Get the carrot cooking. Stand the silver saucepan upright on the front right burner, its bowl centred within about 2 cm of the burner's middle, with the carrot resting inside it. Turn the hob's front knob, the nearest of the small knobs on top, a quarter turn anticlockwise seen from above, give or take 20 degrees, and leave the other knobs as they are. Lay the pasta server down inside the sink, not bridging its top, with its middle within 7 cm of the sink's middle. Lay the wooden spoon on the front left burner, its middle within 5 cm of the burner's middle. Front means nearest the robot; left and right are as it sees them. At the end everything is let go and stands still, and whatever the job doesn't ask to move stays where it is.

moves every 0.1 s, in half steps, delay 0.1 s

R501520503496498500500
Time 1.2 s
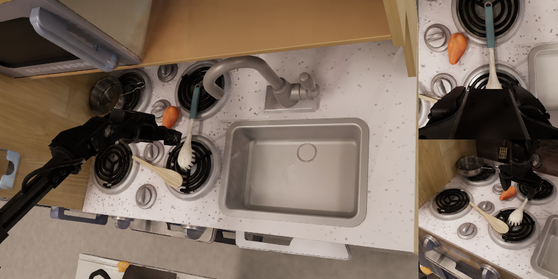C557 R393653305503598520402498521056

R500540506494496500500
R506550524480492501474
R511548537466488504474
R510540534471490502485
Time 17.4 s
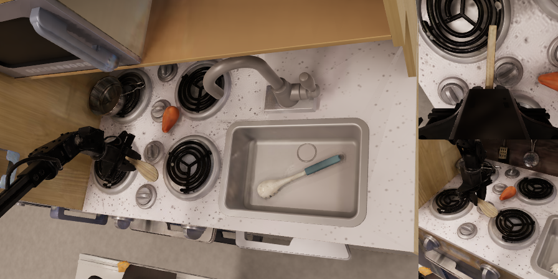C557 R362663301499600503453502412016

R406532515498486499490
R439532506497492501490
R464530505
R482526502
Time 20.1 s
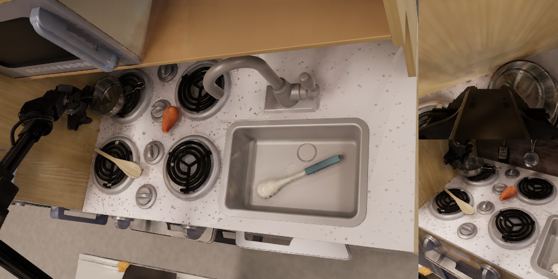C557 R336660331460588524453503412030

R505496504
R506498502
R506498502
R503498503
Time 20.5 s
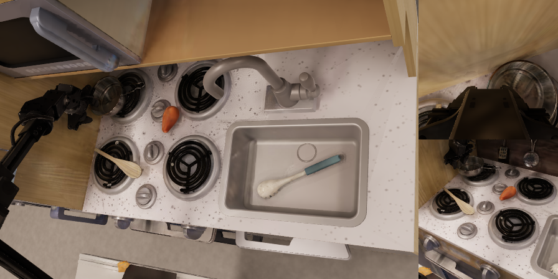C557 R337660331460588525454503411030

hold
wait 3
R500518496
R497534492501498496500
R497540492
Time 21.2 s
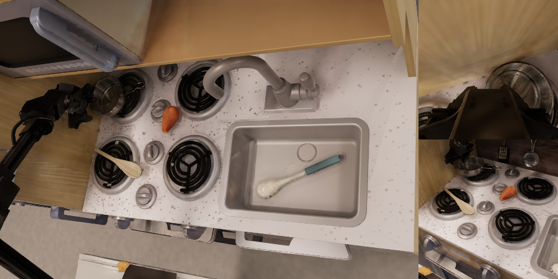C557 R337660333460587528453507412030

R496538490
R497530490499500497500
R498520493
R496512494498498499471
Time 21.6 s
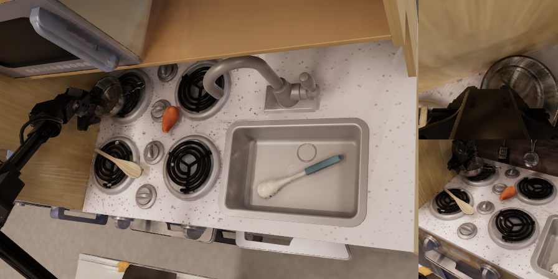C557 R337666333461588529453508412030

R496508494498498499471
R496506494498498499484
R496506494
R496506494
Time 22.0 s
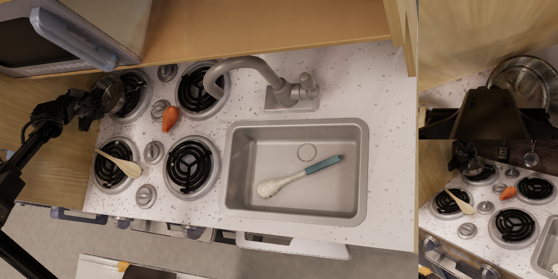C557 R337666333461588529453508412005

R497506492
R498478495
R497452497
R496446499
R498442506
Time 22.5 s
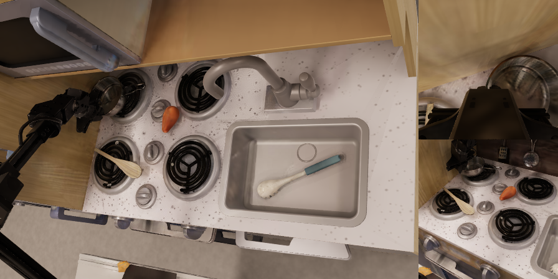C557 R337663331461589525454505412005

R499462502
R499476504
R500484506
R498486506
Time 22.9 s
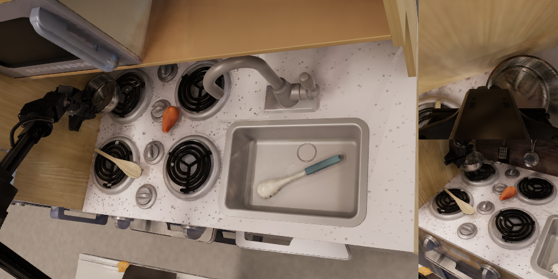C557 R337660331461588525454505411005

R499488504
R499488502
R499488504
R499492504
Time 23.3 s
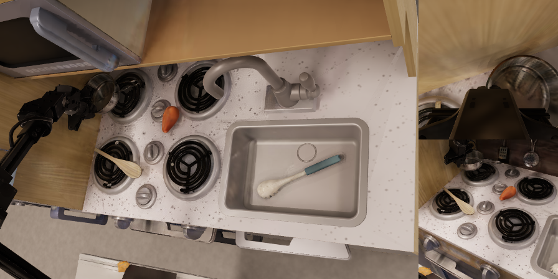C557 R337659331461588526454505412005

hold
hold
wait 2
R519500486500506500496
R538500470500512500496
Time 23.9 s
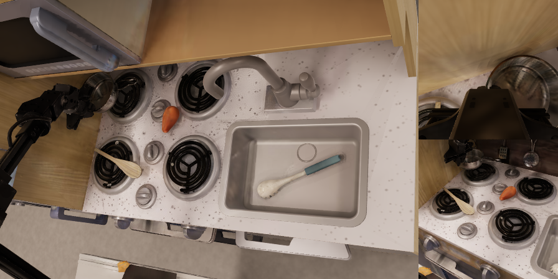C557 R337658331461588527454506412005

R569502445501522498496
R594506430500532496496
R609504420500536496496
R611504421501536496496
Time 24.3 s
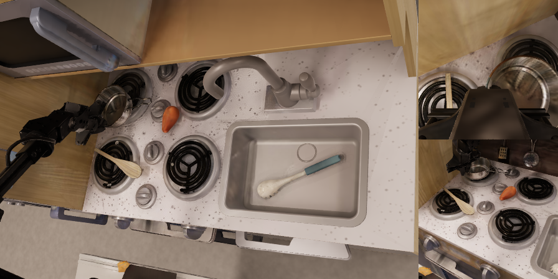C557 R351658318468589532439507421005

R611508419501536496496
R614512418500538496496
R611516419500536496496
R606520422501534496496
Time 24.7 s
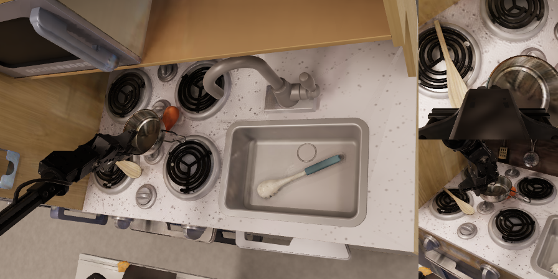C557 R371661302478590538424509435005

R583524436499526497496
R564526452499520497496
R537522472498512499496
R523520481498508499496
